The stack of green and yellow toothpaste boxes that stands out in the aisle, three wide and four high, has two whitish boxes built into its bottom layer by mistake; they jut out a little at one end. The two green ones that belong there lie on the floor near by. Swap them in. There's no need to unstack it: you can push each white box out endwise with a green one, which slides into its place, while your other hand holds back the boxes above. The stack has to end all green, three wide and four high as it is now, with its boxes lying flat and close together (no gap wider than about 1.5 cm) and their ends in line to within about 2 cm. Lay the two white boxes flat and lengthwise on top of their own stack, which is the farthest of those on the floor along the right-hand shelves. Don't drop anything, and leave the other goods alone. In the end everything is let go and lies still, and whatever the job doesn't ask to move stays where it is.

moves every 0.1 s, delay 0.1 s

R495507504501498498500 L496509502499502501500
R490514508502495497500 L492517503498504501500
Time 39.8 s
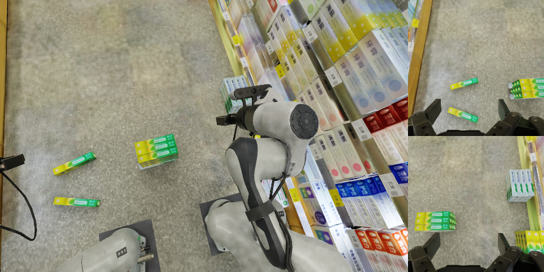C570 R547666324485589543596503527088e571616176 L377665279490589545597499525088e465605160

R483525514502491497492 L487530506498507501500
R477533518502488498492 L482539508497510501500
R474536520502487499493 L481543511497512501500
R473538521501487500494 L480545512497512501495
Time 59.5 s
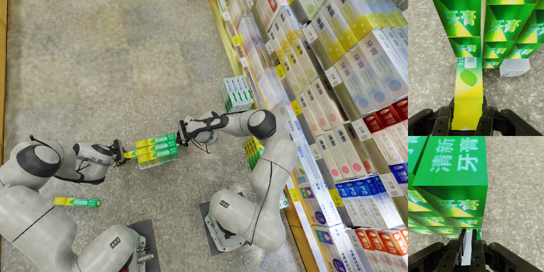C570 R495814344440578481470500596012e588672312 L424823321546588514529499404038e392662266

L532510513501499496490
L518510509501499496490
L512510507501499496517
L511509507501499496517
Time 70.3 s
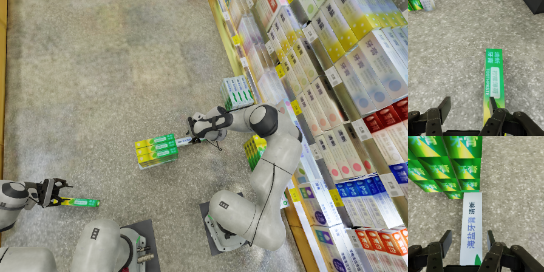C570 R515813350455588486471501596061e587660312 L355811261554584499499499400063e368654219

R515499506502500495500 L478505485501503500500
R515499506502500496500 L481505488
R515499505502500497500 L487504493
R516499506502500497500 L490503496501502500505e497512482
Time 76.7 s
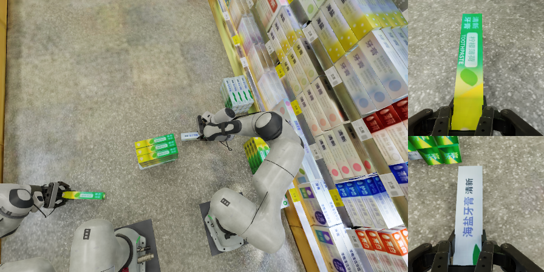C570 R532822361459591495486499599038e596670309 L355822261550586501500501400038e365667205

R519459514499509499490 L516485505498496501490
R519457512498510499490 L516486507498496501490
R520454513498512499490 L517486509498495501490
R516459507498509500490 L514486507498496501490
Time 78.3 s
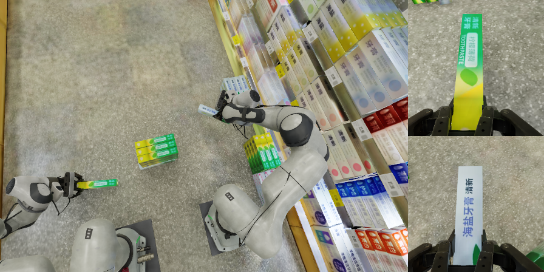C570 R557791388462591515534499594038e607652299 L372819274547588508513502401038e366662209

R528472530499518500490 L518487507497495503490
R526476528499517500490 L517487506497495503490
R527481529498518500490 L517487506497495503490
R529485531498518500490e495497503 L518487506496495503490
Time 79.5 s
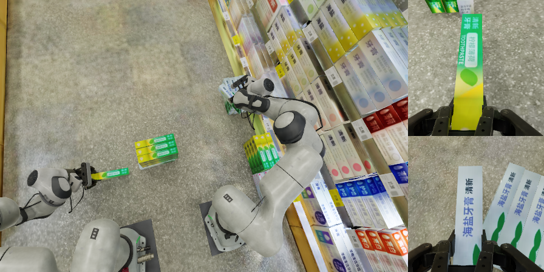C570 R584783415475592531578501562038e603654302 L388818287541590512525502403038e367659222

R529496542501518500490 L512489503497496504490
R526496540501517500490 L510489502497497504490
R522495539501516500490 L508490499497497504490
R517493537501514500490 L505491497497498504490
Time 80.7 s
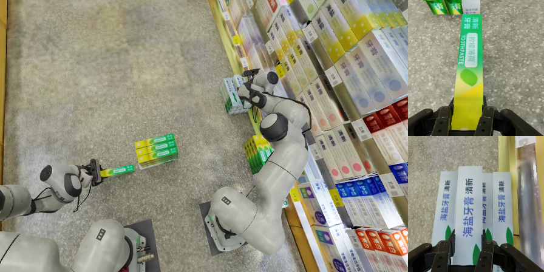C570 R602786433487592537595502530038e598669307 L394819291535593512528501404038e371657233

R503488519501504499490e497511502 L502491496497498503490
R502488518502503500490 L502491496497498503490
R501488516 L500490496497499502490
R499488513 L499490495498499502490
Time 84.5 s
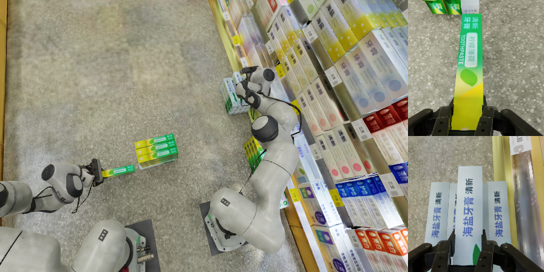C570 R601789440490592539596500526041e593680309 L395817290532594510529500404038e373653237

R500511500500500501511
R499511500
R498511499
R498511499
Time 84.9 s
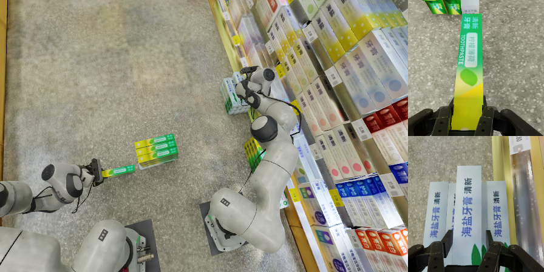C570 R602789440490592538596499526054e593680309 L395817290532594510529500404038e373653237

R498510499
R498510499
R498510499
R498510499
R499500496
R501489493
R500470485501499501500
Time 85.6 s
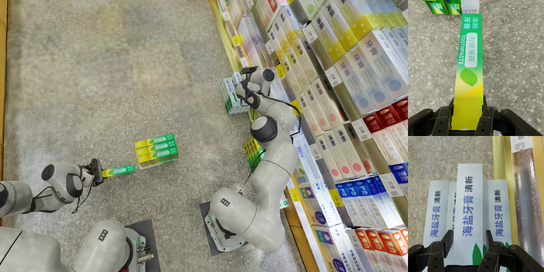C570 R601790440490592538596500527054e594680309 L395817290532594510529500404038e373653237

R499453476501498501500
R489457463501493502500e543433476
R479466451500489502500e544436471
R469478444501487503500
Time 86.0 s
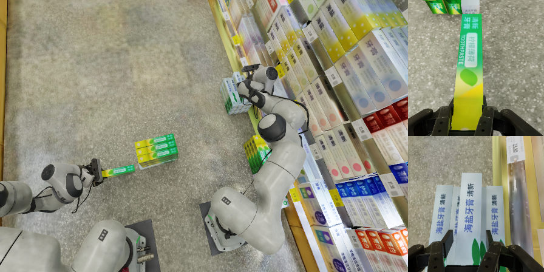C570 R602781438489591540595498531054e598671307 L395817290532594510529500404038e373653237

R472489453501490503500
R469495454501488503493
R466496454502486502493
R463496453502484502494
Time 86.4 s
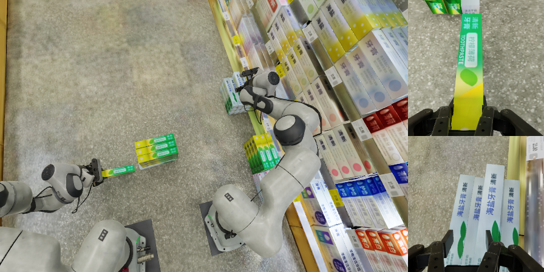C570 R595778427483591539591499541050e607661301 L395817290532594510529500404038e373653237

R470494460502488502500
R471493458502487503500
R470492456502486502500
R466493452503484503500
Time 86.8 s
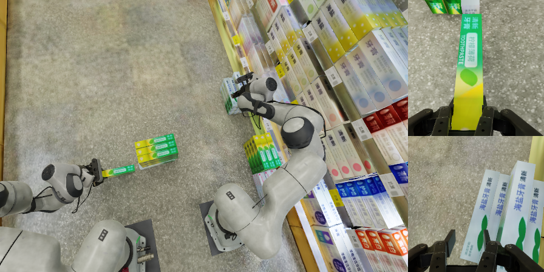C570 R587779418477590537585500553047e611658298 L395817290532594510529500404038e373653237

R472493459502487502500e520485477
R471493458502487503492
R470494456503486503492
R465495452503484503493
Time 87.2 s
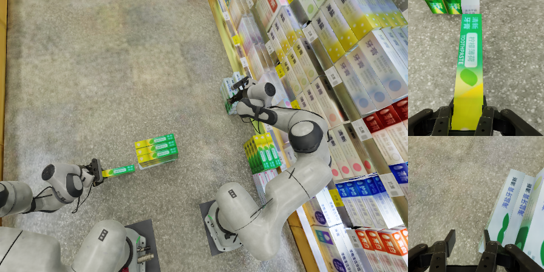C570 R580779409471589535577500564043e615656293 L395817290532594510529500404038e373653237

R471495460502488503500
R469495459502487504500
R468496458503486504500
R464497453503484504500
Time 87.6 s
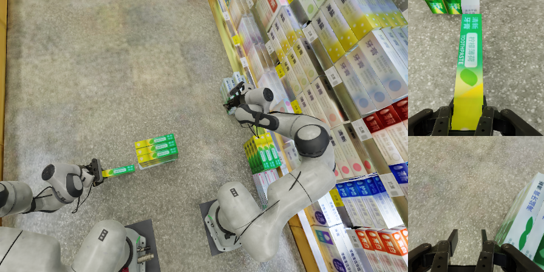C570 R572781400465588532567500574039e618656289 L395817290532594510529500404038e373653237

R470497460502488504500
R468499459502488504493
R466500459503487505493
R462502455503485505493
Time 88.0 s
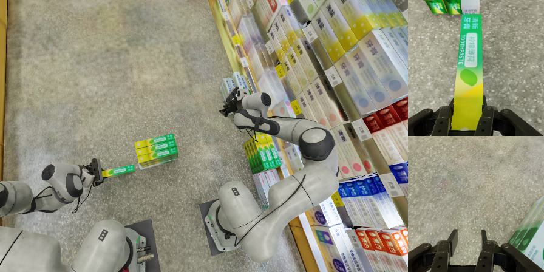C570 R565782390460588527556500583036e621656286 L395817290532594510529500404038e373653237

R467500462502488506500
R466501462502488506500
R465503461502487507500
R461505456502485507500
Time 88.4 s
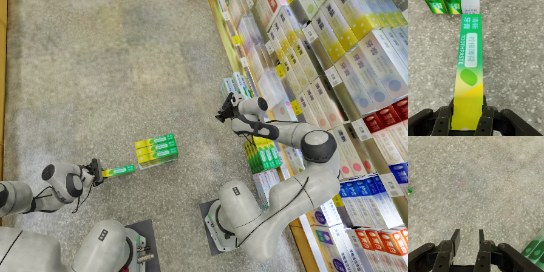C570 R558785381456587522544499590032e622657285 L395817290532594510529500404038e373653237

R466503462501488506500
R465504462501488506493
R465506460501487506493
R462508456501485506494
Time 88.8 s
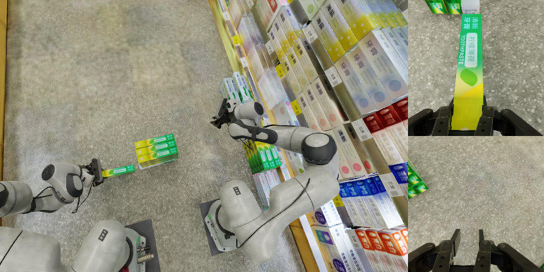C570 R551788373451586517532500595029e624660283 L395817290532594510529500404038e373653237

R468506461501488506500
R468507460500489506500
R467509459500488506500
R464511455500486506500e509523488
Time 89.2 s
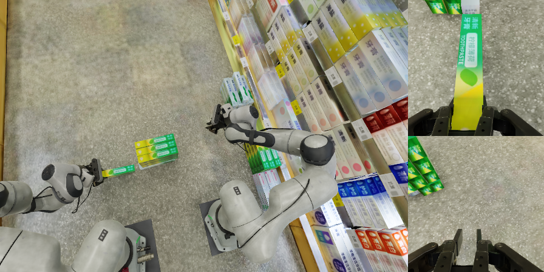C570 R543792364447584510519500598025e624664283 L395817290532594510529500404038e373653237

R468507462500489506500e509520488
R467508461500489507493
R466509460500488507493
R464511456500486507494
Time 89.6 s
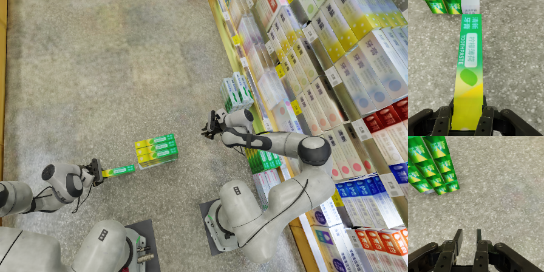C570 R536797355445583503506500600022e625669283 L395817290532594510529500404038e373653237

R468507462500489506500
R467507462500489506500e500513499
R465508460500488505500
R463510456500486505500
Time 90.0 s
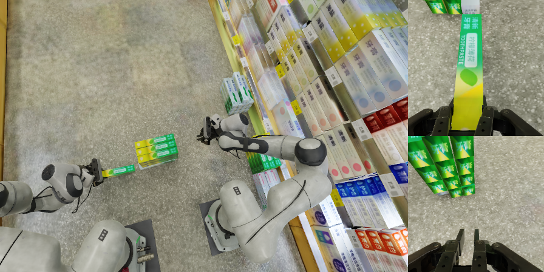C570 R529802347442581496494500600019e624674283 L395817290532594510529500404038e373653237

R468507463499488505500
R466507463499489505494
R465509463499489505494e492511509
R463512461499488505494e488512513
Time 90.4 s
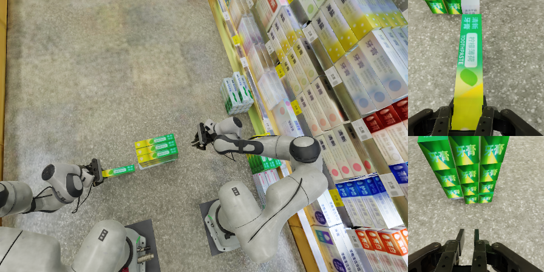C570 R522807338441580488481501598016e622678286 L395817290532594510529500404038e373653237

R460512464499490504500
R460510472499494504500
R463507480500497504500
R470504486500499503500
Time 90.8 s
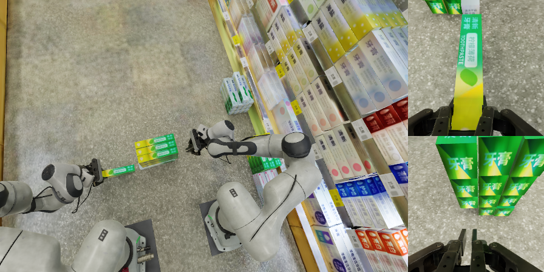C570 R513812329442579481470501596013e617681291 L395817290532594510529500404038e373653237

R475502488500501503500e487502513
R478500490500502503500e488500511
R480499489499503503500
R481497489498503502500
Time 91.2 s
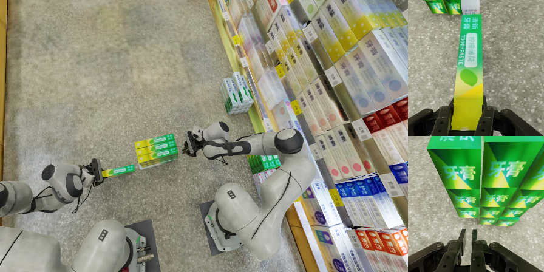C570 R507815327442579481468499595013e613682295 L395817290532594510529500404038e373653237

R483496490498503502500
R484496490498504502500
R484496490498504503500
R484496490498504503500
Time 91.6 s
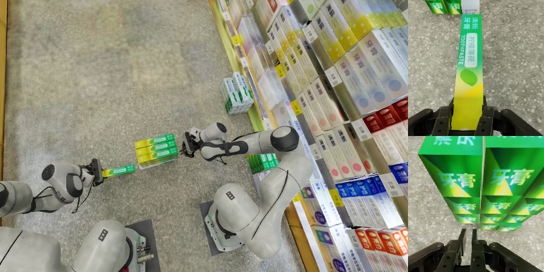C570 R505816327442579481467499595013e610682298 L395817290532594510529500404038e373653237

R486496490498504503500e494497506
R488495491498504503500e495497505
R490494491498503502500
R492493492498502502500
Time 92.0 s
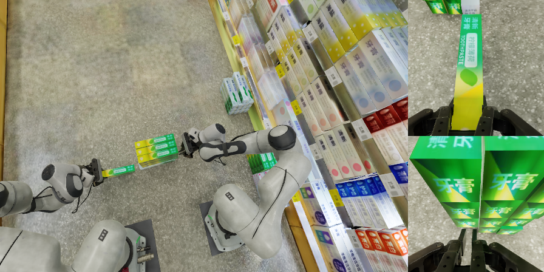C570 R503817326442579481469499595013e608683299 L395817290532594510529500404038e373653237

R494492492498502502500
R495492492498502502500
R495491492498502502500
R495491492498502502500
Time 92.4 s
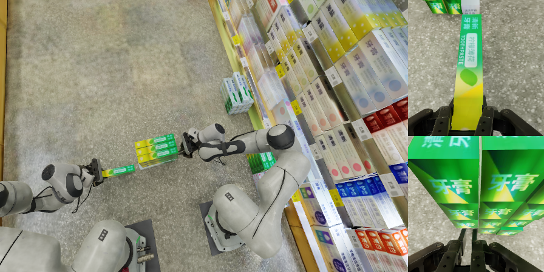C570 R502817326442579481469500595013e607683300 L395817290532594510529500404038e373653237

R495491491499502503500
R494491491499502503500
R494491491499502503500
R494491491499502503500
R494491491498502503500
R494491491498502503500
R495491490499501502500
R495491490
R495491490
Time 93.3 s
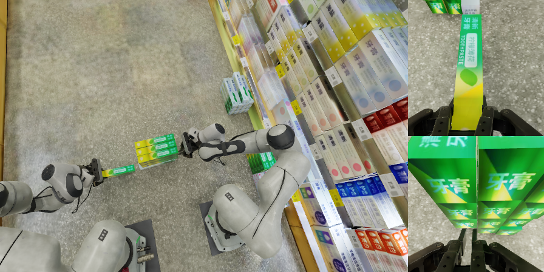C570 R502817326441579482470500595013e607683300 L395817290532594510529500404038e373653237

R495492490
R496492491
R497493492
R498493494
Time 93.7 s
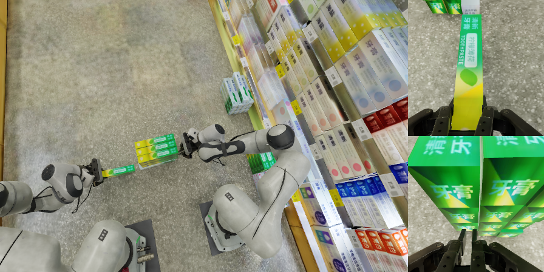C570 R501816326441578482470500595013e607683300 L395817290532594510529500404038e373653237

R499493494
R499493494
R499494494
R499494494
R499494494 L503504499
R499494494 L506508499500499499490
R499494494 L512508501
R500494495 L516509503
R501495496 L520508505
R501495496 L522506506
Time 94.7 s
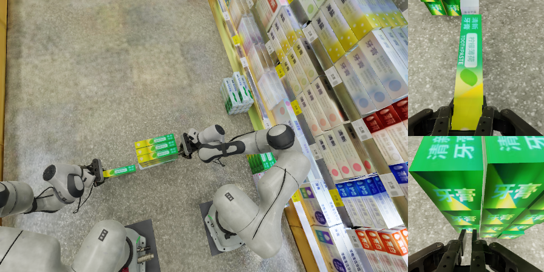C570 R501816325440578482471500596013e608683300 L397818290533594510530500404038e373654237

R500496497 L523504506
R500496498 L522502505
R500497498 L521502504
R500497498 L522501502
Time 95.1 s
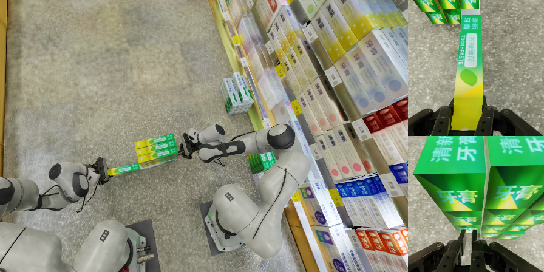C570 R501816325440578482471500596013e608682300 L402818292534593511530501404038e374655240

R499497498 L526501503
R499497498 L530501503
R498497497 L528500502
R498497497 L528501502498500499490
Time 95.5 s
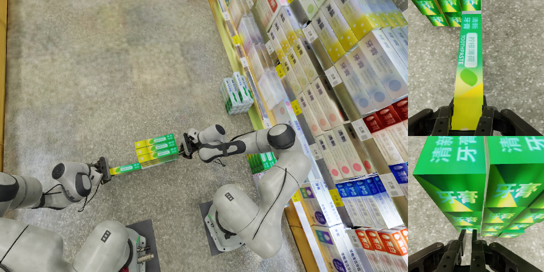C570 R502815325441578482470500596013e608682300 L404818294533594512530502405038e375655243

R497498497 L527502501498500498490
R496498497 L527502500498500497490
R496497497 L526503500498500497490
R495497497 L528504501499500496490
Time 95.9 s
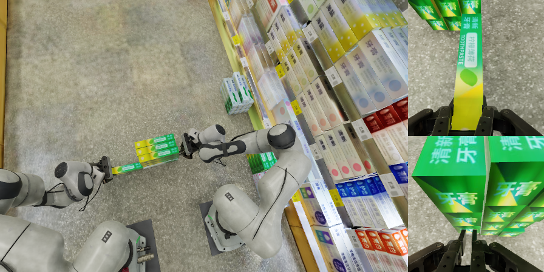C570 R502815325441578482470500596013e608681300 L406818295533594512530502405038e376655245

R495497497 L530506501499500495490
R495497497 L531507502500500494490
R495497497 L530507502500500494490
R495497497 L529507501499500494490
R495497497 L529506502499500494490
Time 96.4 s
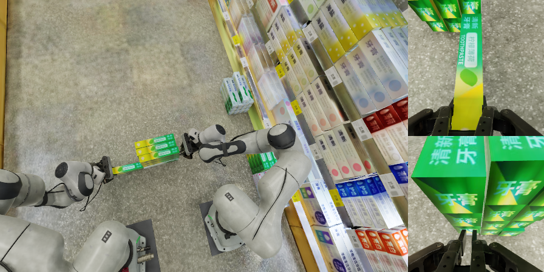C570 R502815325441579482470500596013e608681300 L407818295534593512530502405038e376656244

R495497497 L528506502499500495490
R495497497 L528506502499501495490
R495497497 L528506503499501495490
R495497497 L528506502499501495490
R495497497 L528506502499501495490
R495497497 L520506500499501496490
R495497497 L513505498499501497490
R495497498 L513505498499501497490
R495498498 L508505497
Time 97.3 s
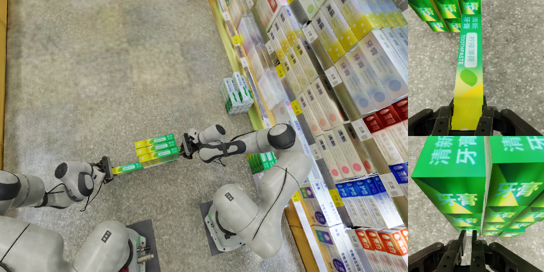C570 R502815324441578481470500595013e608681300 L407819294534593512531501405038e376656244

R496498499 L504505496499501499490
R496498500 L501505496
R497499501 L499505496
R498499502 L499505496499502500490
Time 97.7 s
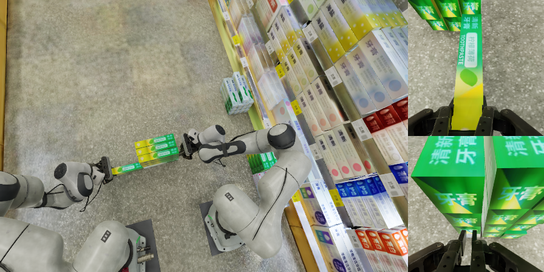C570 R501815324441578481470500595013e608681300 L407819294534593512532501405038e375656243

R498499502 L497506495
R499499503 L495506495498503500490
R499499504 L493507495498503501490
R499500504 L491507495498502501490
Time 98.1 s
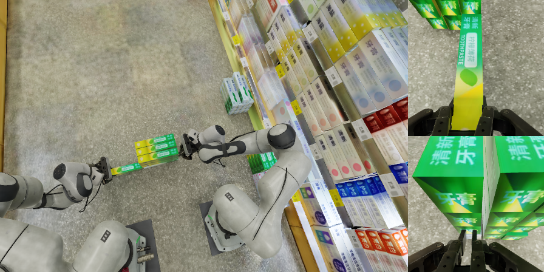C570 R501815323440578481470501595013e608681300 L406819293534593512532501405038e375656242

R500500505 L493506495
R501501505 L494506495
R502501506 L496506495
R502502506 L496506495
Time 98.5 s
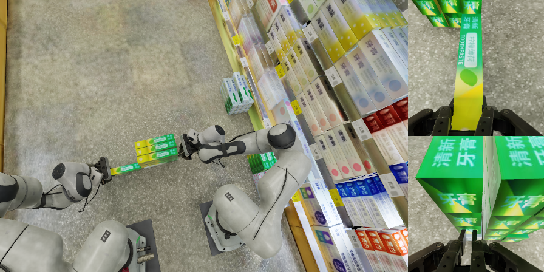C570 R500814323440578481470501595013e608681300 L405819293534593512532501405038e375656242

R502502506 L496506495498502501490
R503502506 L496506495498502501490
R503502506 L496506495498502501490
R503502506 L496506495
R503502506 L496506495
R503502506 L497505496
R503502506 L498505498
R503502506 L499504500
R503502506 L499504499
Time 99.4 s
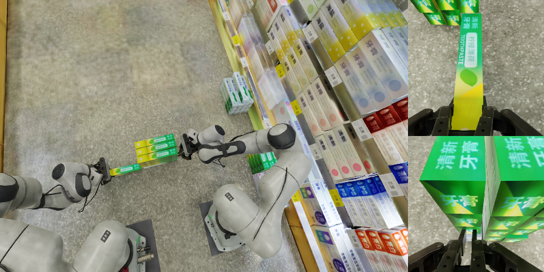C570 R500814323440578481470500595013e608681300 L404819292533594511531500405038e375656242

R503502505 L499504499
R503503503 L499504499
R503503501 L499504499
R502503500 L499504499
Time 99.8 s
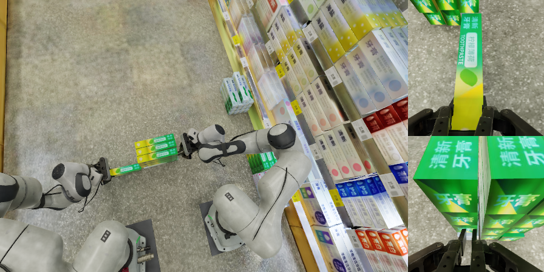C570 R500814324440578481470500595013e608681300 L404819292533594511530500405038e375656242

R502503499 L499504499
R502503499 L500503499
R501503498 L500502499
R501503498
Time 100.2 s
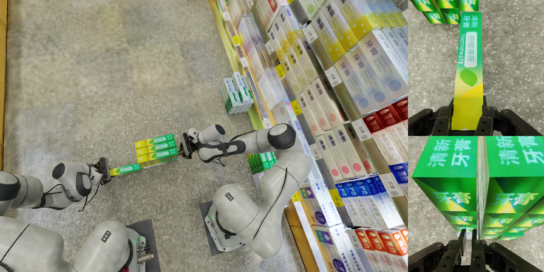C570 R501814324440578482470500596013e608681300 L404820292533594510530500405038e376656243

R501502498
R501502498
R501502498
R501502498
R501502498 L503500500500500501490
R501502498 L506499500499500502490
R501502498 L510498502499500503490
R501502498 L513497504500500503490
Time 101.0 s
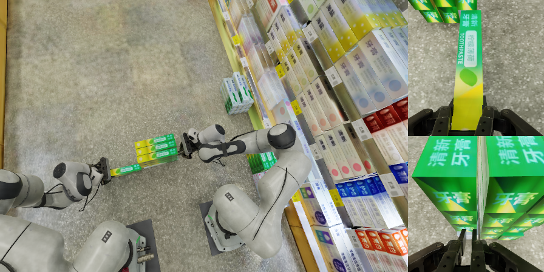C570 R501814324440578482470500596013e608681300 L404821292532594509529499404038e376656245

R501502499 L516495506500499503490
L520493506
L525491506
L527489506
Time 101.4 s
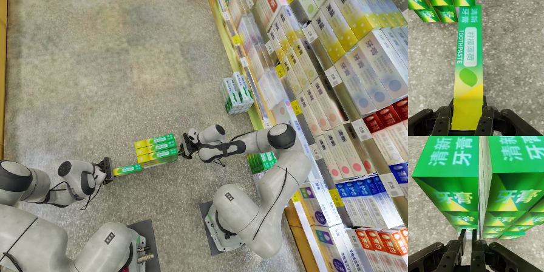C570 R501815324440578481470500596013e608681300 L406822293529595508527499404038e380656251

L524489504501497500490
L524489503501497498490
R498500498 L524489503501496497490
R497500498 L526489503502497496490
